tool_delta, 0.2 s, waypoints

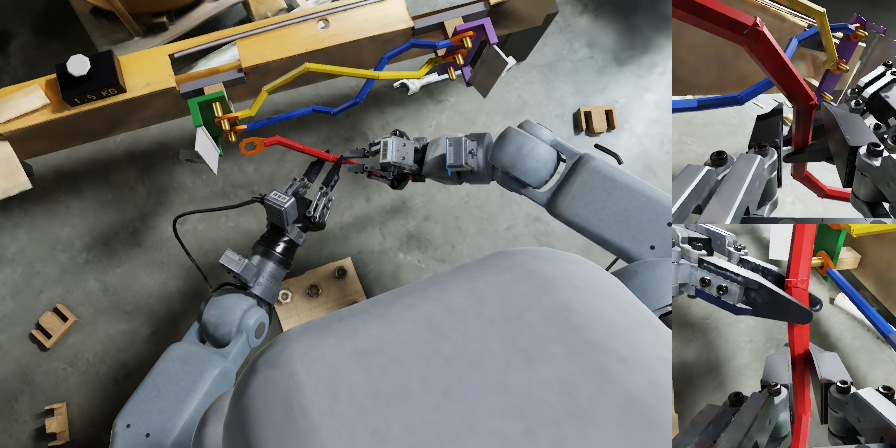R 5 951 272, -88 45 12, 4 -16 99, 12. L -6 921 268, 50 3 86, 81 -37 -46, 25. Camera 1206, 0 98 17, 100 0 0

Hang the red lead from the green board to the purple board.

R502499500500501500488 L500500500500500500501
